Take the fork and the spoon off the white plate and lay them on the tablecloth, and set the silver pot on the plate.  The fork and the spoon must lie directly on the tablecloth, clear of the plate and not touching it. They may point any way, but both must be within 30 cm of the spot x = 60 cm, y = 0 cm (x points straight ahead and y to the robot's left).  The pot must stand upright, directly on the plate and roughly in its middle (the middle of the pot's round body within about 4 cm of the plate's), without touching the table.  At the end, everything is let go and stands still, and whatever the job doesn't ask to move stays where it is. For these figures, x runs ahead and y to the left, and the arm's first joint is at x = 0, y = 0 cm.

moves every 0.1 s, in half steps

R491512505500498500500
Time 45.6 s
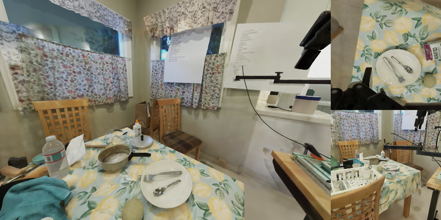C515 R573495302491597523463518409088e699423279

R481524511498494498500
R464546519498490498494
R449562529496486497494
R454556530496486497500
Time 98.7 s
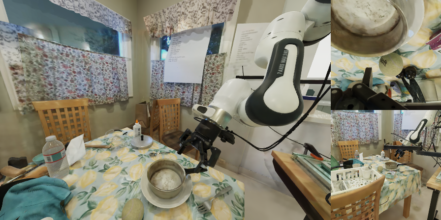C515 R523571326447581476550507414088e628440352

hold
hold
hold
hold
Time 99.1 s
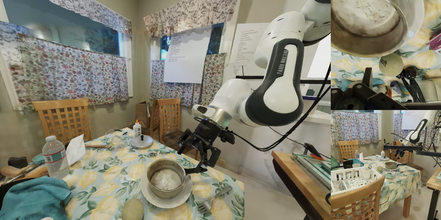C515 R523571326447582476550507414088e628440352

done
